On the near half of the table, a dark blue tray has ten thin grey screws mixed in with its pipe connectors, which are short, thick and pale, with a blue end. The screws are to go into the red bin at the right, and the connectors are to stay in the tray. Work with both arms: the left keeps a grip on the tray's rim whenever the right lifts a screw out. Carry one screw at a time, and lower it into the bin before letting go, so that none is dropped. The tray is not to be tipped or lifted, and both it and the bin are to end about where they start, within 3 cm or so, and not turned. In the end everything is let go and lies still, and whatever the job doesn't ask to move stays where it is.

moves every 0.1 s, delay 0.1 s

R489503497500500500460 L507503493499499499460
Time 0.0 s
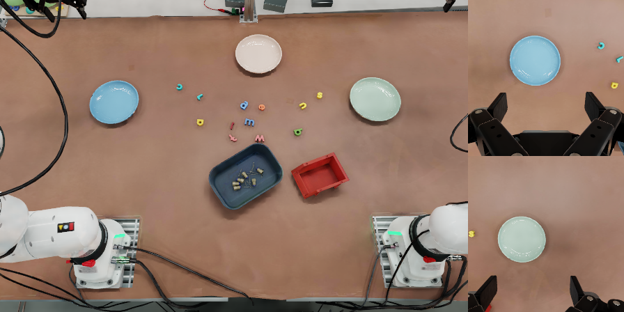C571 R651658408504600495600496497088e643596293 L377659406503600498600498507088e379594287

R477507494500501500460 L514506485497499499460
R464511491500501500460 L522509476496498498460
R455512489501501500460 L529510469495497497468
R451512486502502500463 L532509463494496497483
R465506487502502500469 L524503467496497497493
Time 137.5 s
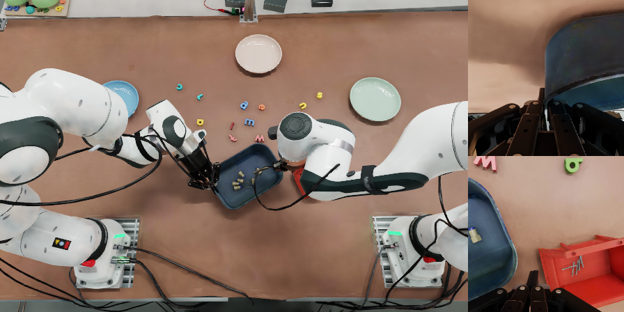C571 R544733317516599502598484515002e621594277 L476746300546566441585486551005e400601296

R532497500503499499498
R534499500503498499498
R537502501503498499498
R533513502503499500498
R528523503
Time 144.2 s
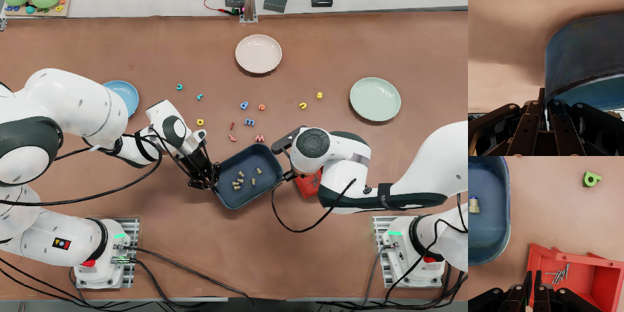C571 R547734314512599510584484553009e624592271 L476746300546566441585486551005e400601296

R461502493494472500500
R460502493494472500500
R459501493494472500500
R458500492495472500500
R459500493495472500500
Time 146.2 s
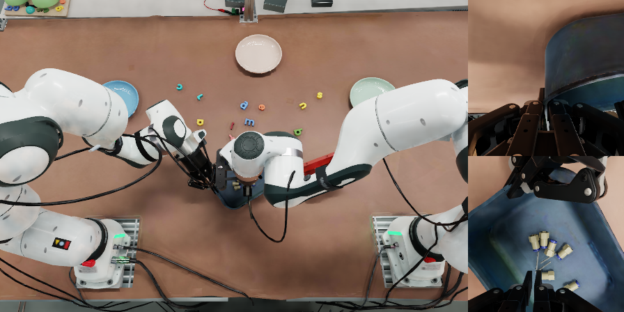C571 R503742307500600501500499600009e602609297 L476746300546566441585486551005e400601296

R496502500
R497502500
R498502500
R497500500
R497498500
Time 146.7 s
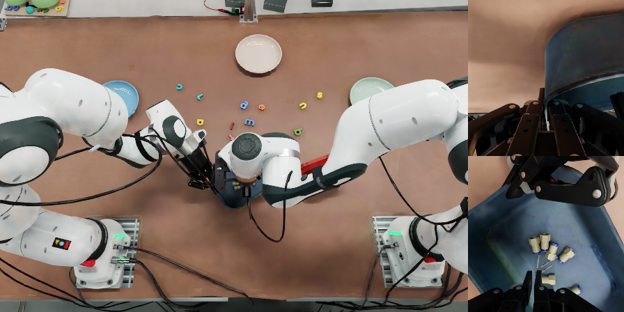C571 R503745307501600500499500600009e600611298 L476746300546566441585486551005e400601296

R496496500
R497495500
R497495500
R497495500
R497495500
R497495500
R497495500
R498496500
R498496500
R500497500
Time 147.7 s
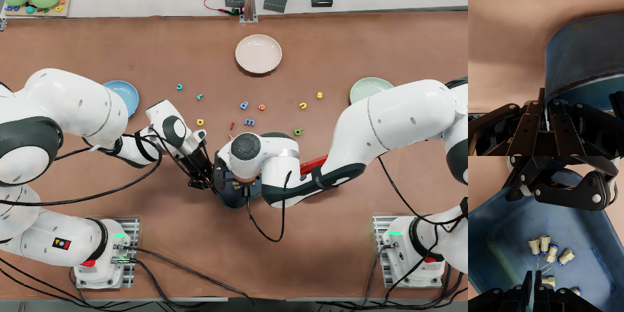C571 R502745307500600500499500600009e600611298 L476746300546566441585486551005e400601296

R500497499
R501498499
R501498499
R501498499
R501498499
R501498499
R501498499
R501498500
R501498499
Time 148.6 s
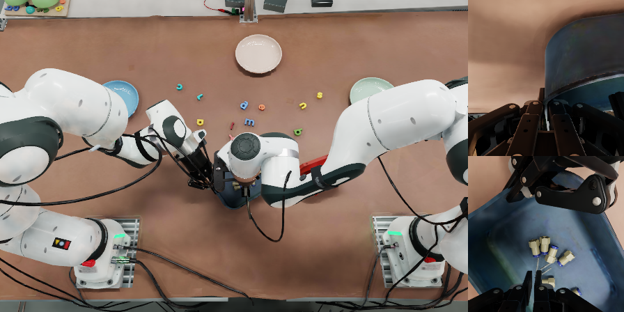C571 R502745307500600500498500600009e600611298 L476746300546566441585486551005e400601296

R501498499
R501498499
R501498499
R501504499500505500500
R501510498500509500500
R502519498500512500500
R503525498500513500500
R502523499500510501500
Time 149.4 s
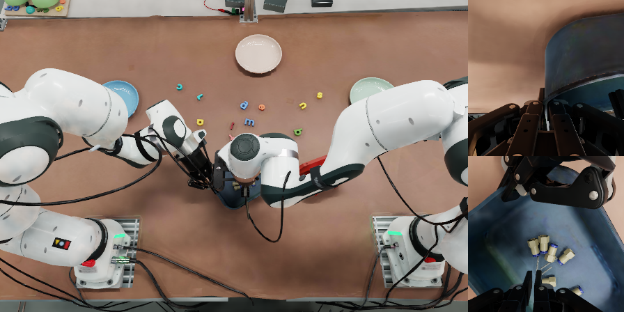C571 R503747307502600500504500600009e599612298 L476746300546566441585486551005e400601296

R499522500500507502500
R498520501500504502500
R498515501501503502500
R498513501501503502500
R498511501501503502500
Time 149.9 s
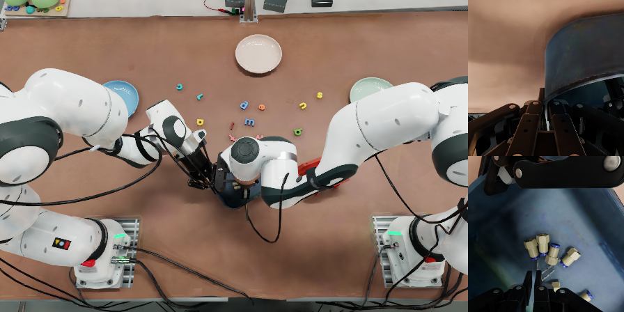C571 R504753307503600499509501600009e596615300 L476746300546566441585486551005e400601296

R497509501501503503500
R497508501501502503500
R497506501501502502500
R498505501501502502500
R496504501501502502500
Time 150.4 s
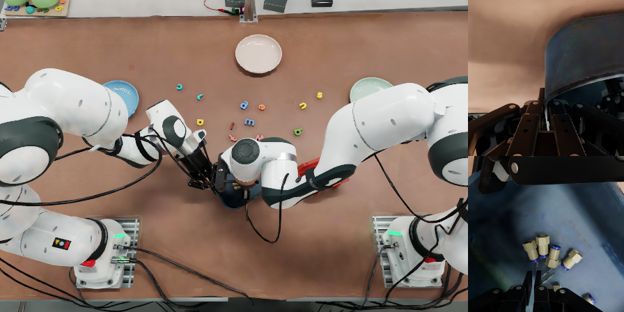C571 R504755307502600499509501600009e596616300 L476746300546566441585486551005e400601296

R494504501501502502500
R492504502501502502500
R491504502501503502500
R490505503501503502500
R490505503501503502500
R492505502501502501500
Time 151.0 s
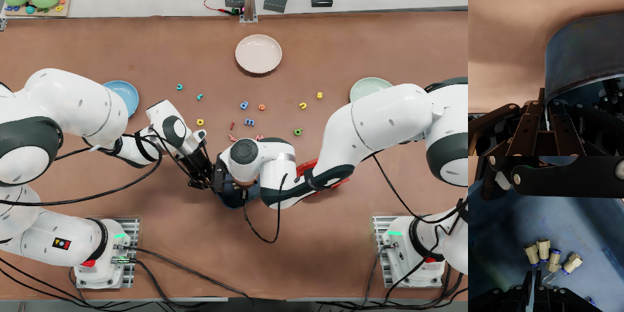C571 R502755307501600499509501600009e595616300 L476746300546566441585486551005e400601296

R494504502
R496504502
R498504502
R499504503502502501500
R499504503502502501500
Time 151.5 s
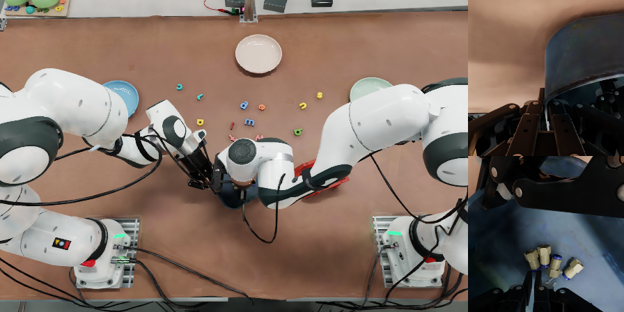C571 R501755307501600499509501600009e594617301 L476746300546566441585486551005e400601296

R499503502501503501500
R499503502501503501500
R499503502501503501500
R499503502501503501500
R499503502
R499503502
R498503501
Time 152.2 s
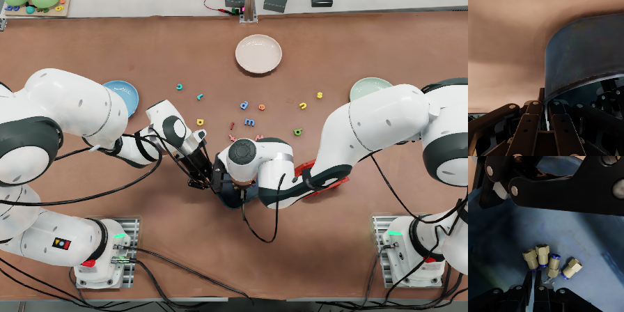C571 R501755307501600499510501600009e594617301 L476746300546566441585486551005e400601296

R498502500
R499502500
R499502500
R499502500
R499502500
R499502500
hold
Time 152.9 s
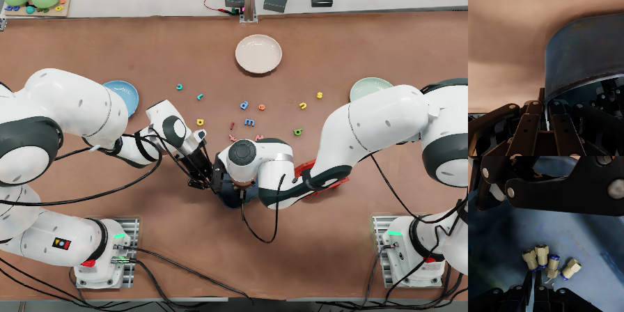C571 R500756307501600500511500599009e594617300 L476746300546566441585486551005e400601296

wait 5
R501503500
R501504500
R501505500
R502507500
R502508500
R502509499
R503509499
R503510499
R503510499
R503510499
R503510499
R503510499
R503510499
R503510499
R503510499
R503510499
R503510499
R503510499
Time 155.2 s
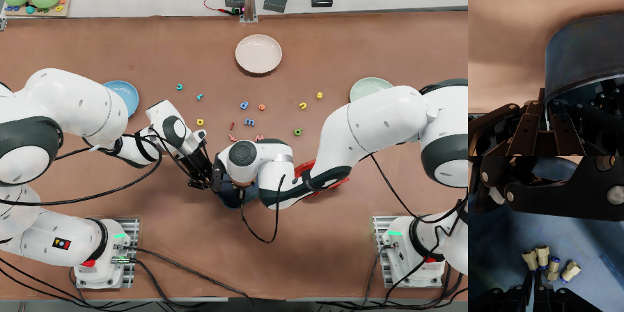C571 R500756308500600501511499599009e594617300 L476746300546566441585486551005e400601296

R503510499
R503510499
R503510499
R503512499
R503514499
R503515499
R503517499
R503516498
R504516498
R504515498
R504513498
R504512498
R504511498
R504511498
R504511498
R504511498
R504511498
R504511498
R504511498
R504511498
R504511498
R504511498
R504511498
R504511498
R504511498
R504511498
R503504498
R503497498
R503484498
R503471498
R503458499
R505447499
R507451499 L498501503
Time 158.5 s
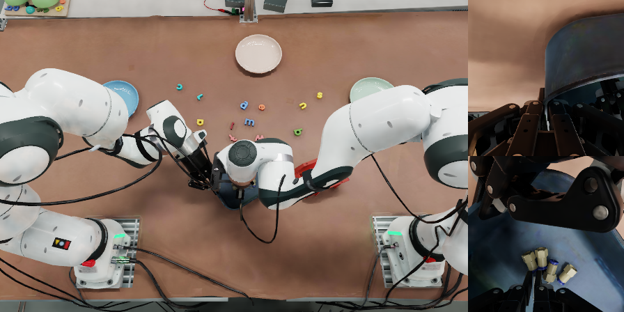C571 R498752308498600502511499599009e595616300 L477746300546566440585486550005e400601296

R509460498498499498500 L498502503
R508476496498499497500 L498502503
R507489495497499497500 L498502503
R506496495496499497500 L498502503
R503499495496499498500 L498502503
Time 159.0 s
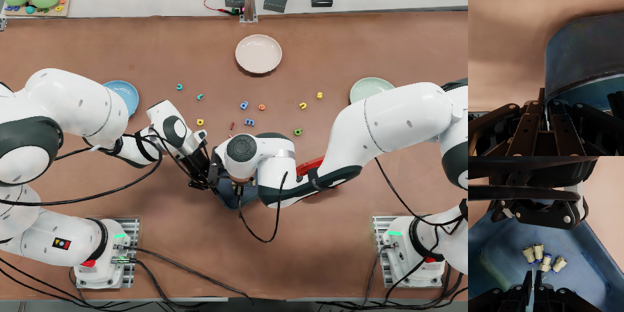C571 R498744309498600503512497599009e598612297 L477746300546566440585486550005e400601296

R501501496496499498500 L498502503
R500500497496499498500 L498502502
R500498497497499498500 L498502502
R499495498497499499500 L499502501
R498494499497499499500 L499502501
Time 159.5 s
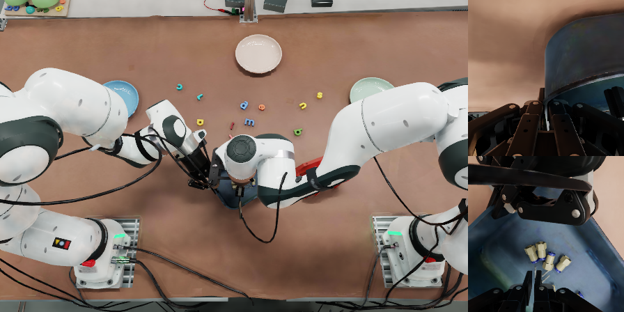C571 R499746308500600502512498599009e597613298 L477746300546566440585486551005e400601296

R498493499 L499502501
R498493499 L499502501
R498493499497499499500 L499502501
R498493499497499499500 L499502501
R499494499497499499500 L499502501
R499494499497499499500 L499502501
R499494499497499499500
R499494498497499499500
R499494498497499499500
R499494498497499499500
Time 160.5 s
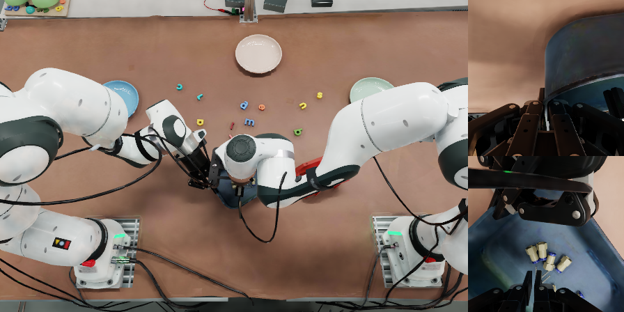C571 R498746309499600502512498599009e597613298 L477746300546566441585486551005e400601296

R500495498497499499500
R500495497497499499500
R500495497497499499500
R500495497497499499500
R500495497497499499500
R504490498497493503500
R507484498498487508500
R510485499498486511500
R517488498499487511500
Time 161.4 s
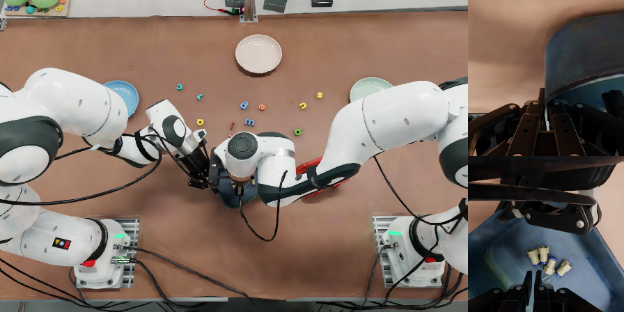C571 R497745309495600501504500600009e598613299 L476746300546566441585486551005e400601296

R521490497500490508500
R521494495500494504500
R518496494500497502500
R514498494
R511497495
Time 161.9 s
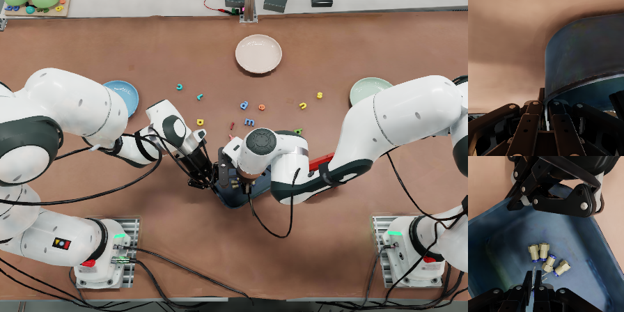C571 R500745309487599499494501600009e603610300 L476746300546566441585486551005e400601296

R510495497
R509494498
R508493499
R508493499
R508493499
R508493499
R509493499
R509494499
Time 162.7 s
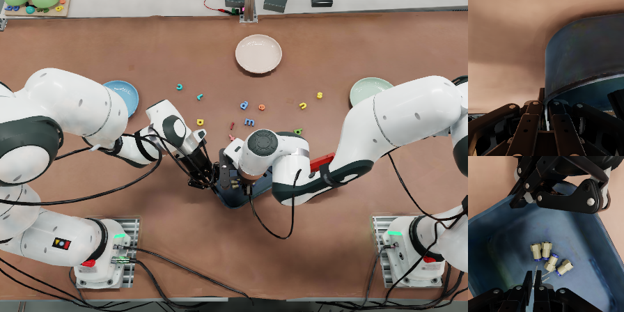C571 R500745309487599498494501600009e603610300 L476746300546566441585486551005e400601296

R507494498
R505495497
R504496497
R503496497
R503496497
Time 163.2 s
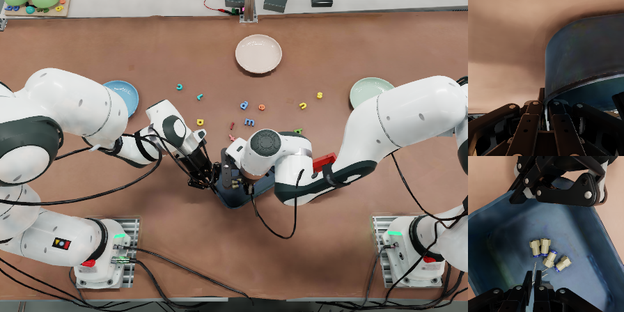C571 R501745309487599499493500600009e604609299 L476746300546566441585486551005e400601296

R503496498
R502497498
R502497498
R502498498
R501498499
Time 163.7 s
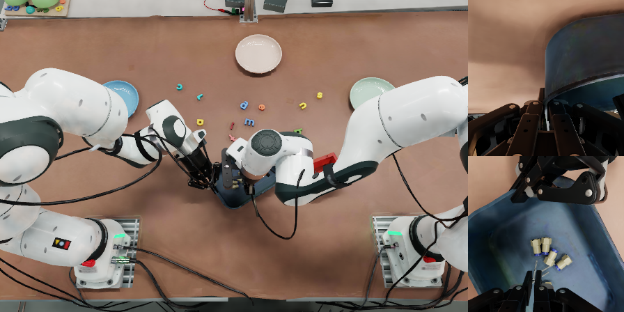C571 R502744309486599499493500600009e604609299 L476746300546566441585486551005e400601296

R501498499
R501498499
R501499499
R501499499
R501499499
R501498499
R500498499
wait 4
R499505499500499500500
R497512499500497500500
R496519499500497500500
R494524499
R493527500501497500500
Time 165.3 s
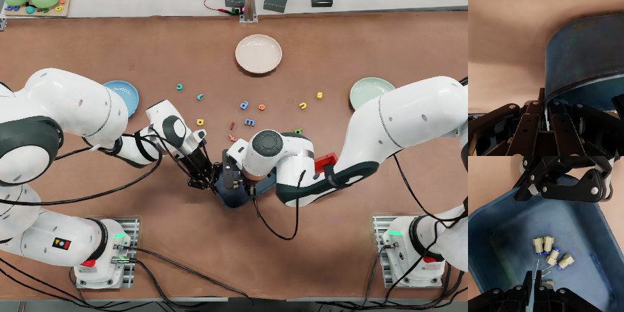C571 R502745308486599498492501600009e604609299 L476746300546566441585486551005e400601296

R492524500
R491523501
R491520502
R490520504
R490518504
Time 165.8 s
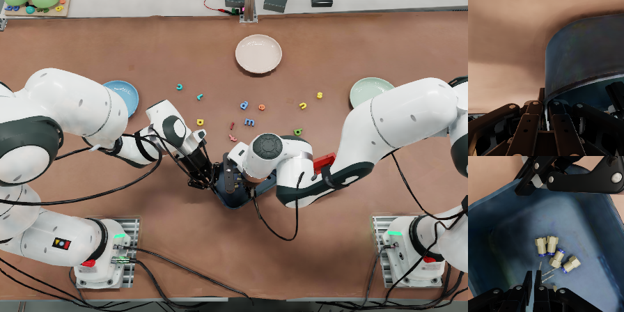C571 R503750307486599497491502600009e602611300 L476746300546566441585486551005e400601296

R490519504
R489519503
R489518504
R489517504
R488515504
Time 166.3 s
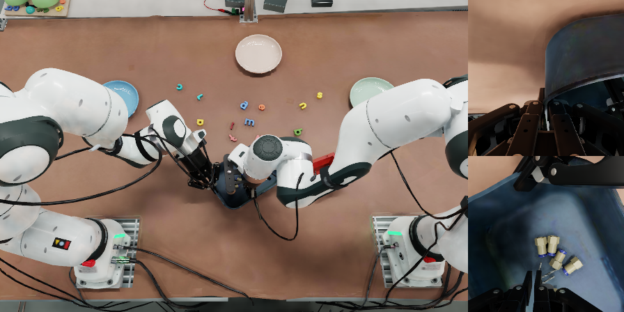C571 R503752307486599497489502599009e601612301 L476746300546566441585486551005e400601296

R488513504
R488512504
R488511504
R488511505
R488511505
R489511503
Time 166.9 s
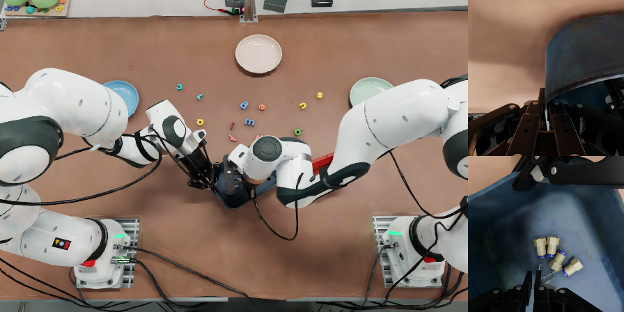C571 R503753307486599497489501599009e601612301 L476746300546566441585486551005e400601296

R491510503
R492508503
R493507504
R493507504
R493507503
R494507503
R494507503
R494507503
R494507503
R494507503
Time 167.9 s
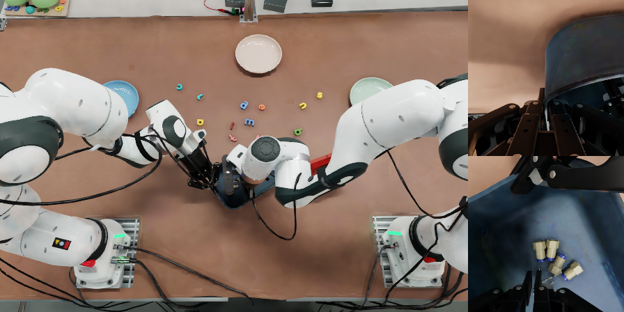C571 R502754307486599498489501599009e600613302 L476746300546566441585486551005e400601296

R494507502
R495506501
R496503501
R498501501
hold
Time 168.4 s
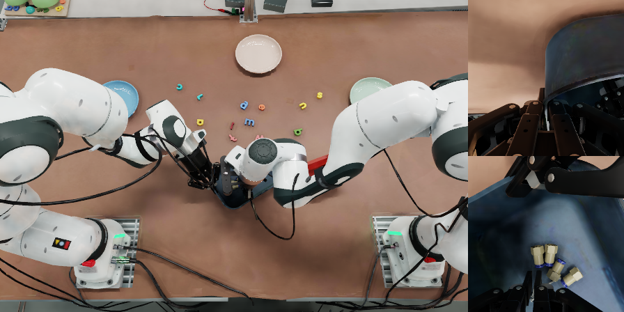C571 R500756307486599498489500599009e598615302 L476746300546566441585486551005e400601296

hold
hold
hold
R500500502
R500501502
R500502502
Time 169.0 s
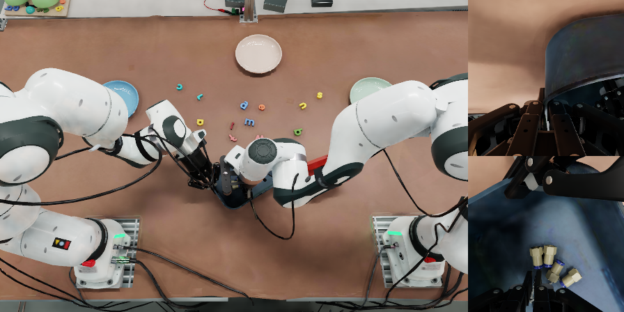C571 R500756308486599499489500599009e598615302 L476746300546566441585486550005e400601296

R500504501
R500505500
R500505499
R500505498
R500504498
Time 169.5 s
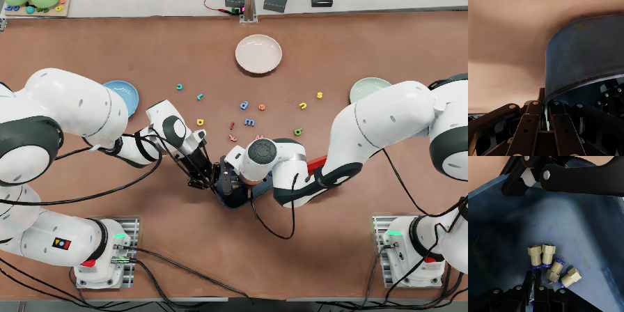C571 R501757308487599499489500599009e598616302 L476746300546566441585486550005e400601296

R500503499
R499503500
R499502500
R499502500
hold
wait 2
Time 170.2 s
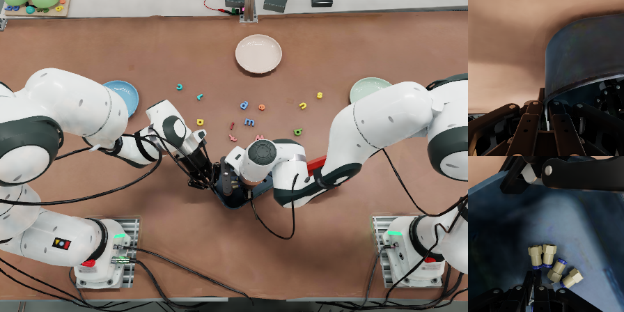C571 R501758308487599499490500599009e597616303 L476746300546566441585486550005e400601296

hold
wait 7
R500501499499500500491
R500502499499500500491
R500502499499500500491
R501500500
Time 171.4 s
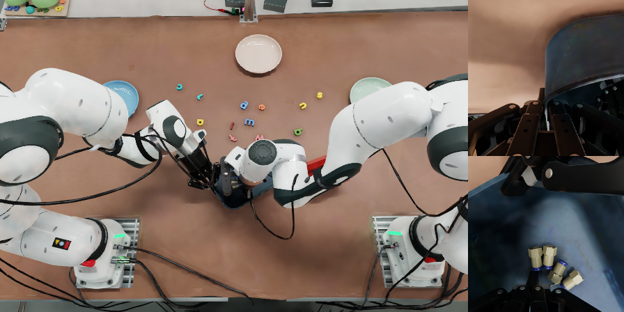C571 R500758308486599499489500599002e597616303 L476746300546566441585486550005e400601296

hold
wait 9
R501494500
R502487500
R503474500
R505462500
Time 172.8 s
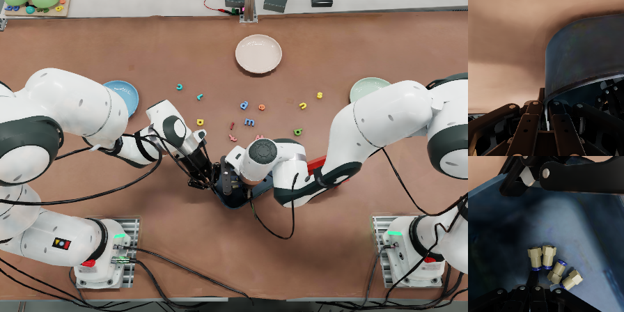C571 R500757308486599498490501600002e598616303 L476746300546566441585486550005e400601296

R508451500
R511443501
R513450501503499498498
R516461499504499498498
R515478498503499498498
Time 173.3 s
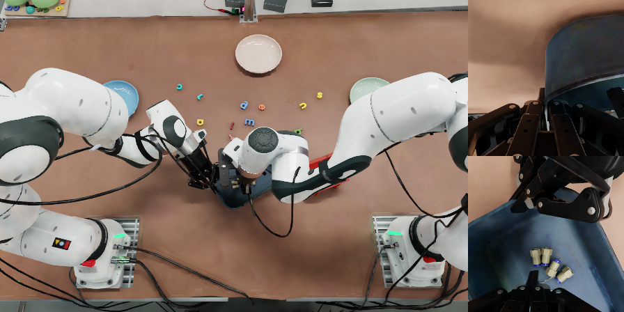C571 R498745309485599496490502600002e603612303 L476746300546566441585486550005e400601296

R513490496502499498498
R510497497
R507499498
R504500499
R503501499
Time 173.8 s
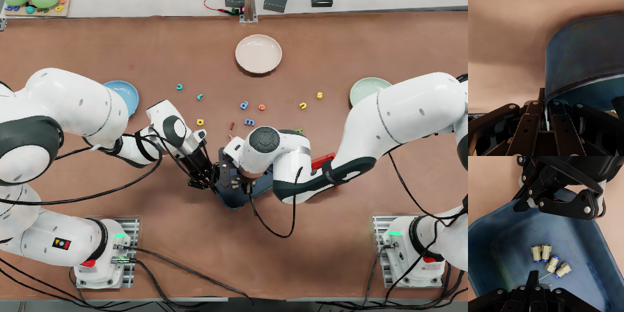C571 R499744309485599497490502600002e604610301 L476746300546566441585486550005e400601297

R502499499
R501497499
R500495500503499499498
R500494500503499499498
R500493500503499499498
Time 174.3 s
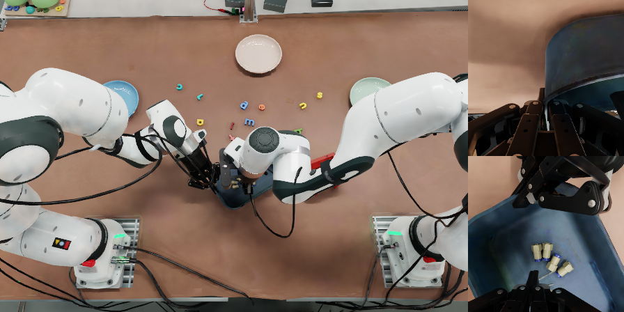C571 R500745308486599496491503600002e604611302 L476746300546566441585486550005e400601297

R500493501
R500493502
R501493502
R501493502
R501493502
R501493502
R501493502
R502493502
R503493501
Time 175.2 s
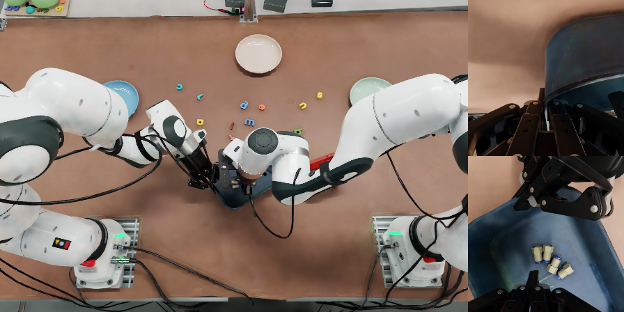C571 R499745308486599497490502599002e603611301 L476746300546566441585486550005e400601297

R504494501
R504496501
R504497501
R504497501
R504497501
R504497501
R504497501
R504497501
R504497500
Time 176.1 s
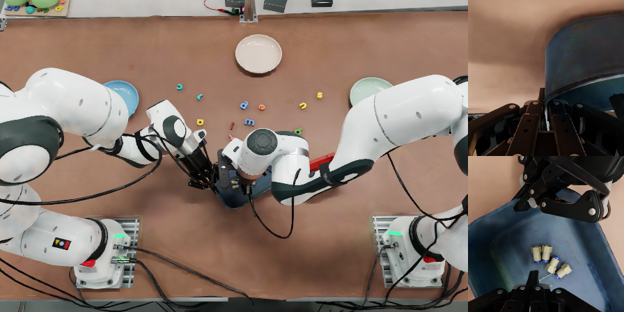C571 R499744309486599498489501599002e603610300 L476746300546566441585486550005e400601297

R503498500
R503499499
R503500498
R503501498
R503501498
R503501498
R503501498
R502501497
R502501498
R502500498
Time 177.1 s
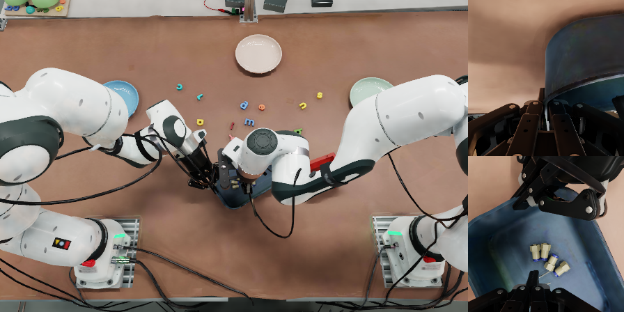C571 R500744309487599499489500599002e603609299 L476746300546566441585486551005e400601297

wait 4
R503491499500508499498
R505482500501514498498
R513475501502521496498
R520472502503524495498
R531474503504526494498
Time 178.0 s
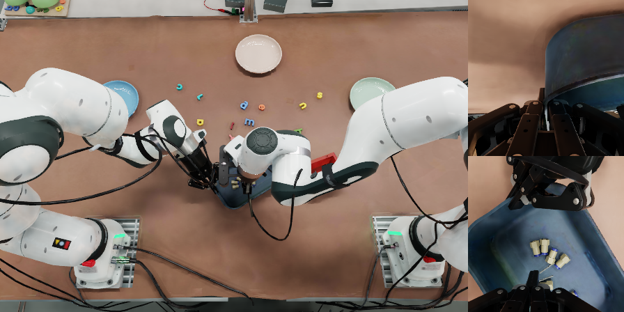C571 R501740309489599500504500600002e605607296 L476746300546566441585486551005e400601297

R540477505504526494498
R547483506504525494498
R551488506503523495498
R546492506503520496498
R547496506502518496498
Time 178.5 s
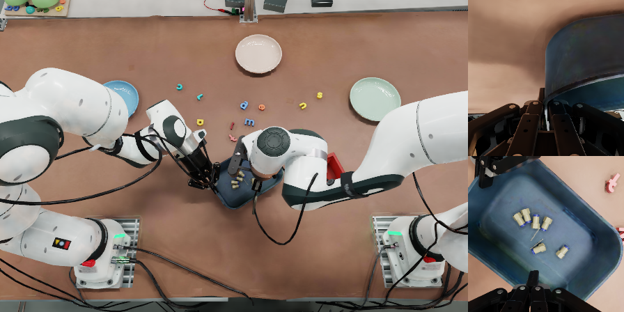C571 R515732310498600506534496594002e612599285 L476746300546566441585486551005e400601297

R548498507502518496498
R544499507502516497498
R545499507502518497498
R547499507503520496498
R540499506503517496498
